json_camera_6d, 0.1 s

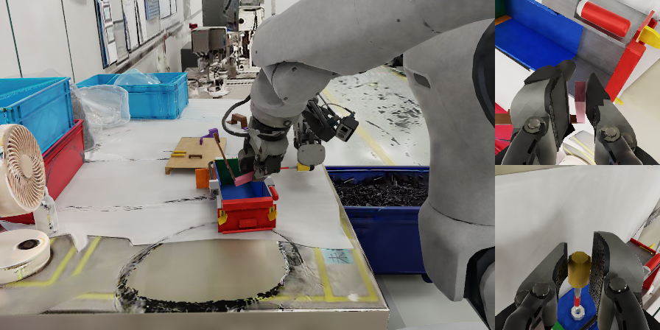R 137 0 930, 9 92 -38, 10 -39 -92, 16. L 17 15 743, -15 62 77, 36 76 -54, 7. Camera 400, 0 -93 -38
{"right": {"position": [0.137, 0.000, 0.930], "rotation": [0.990, -0.045, 0.130, 0.103, -0.387, -0.916], "gripper": 0.016}, "left": {"position": [0.017, 0.015, 0.743], "rotation": [0.919, -0.196, 0.341, 0.363, 0.758, -0.542], "gripper": 0.007}}

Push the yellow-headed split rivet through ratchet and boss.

{"right": {"position": [0.133, 0.016, 0.926], "rotation": [0.987, -0.050, 0.151, 0.120, -0.392, -0.912], "gripper": 0.000}, "left": {"position": [0.040, 0.005, 0.759], "rotation": [0.942, -0.113, 0.316, 0.305, 0.681, -0.666], "gripper": 0.000}}
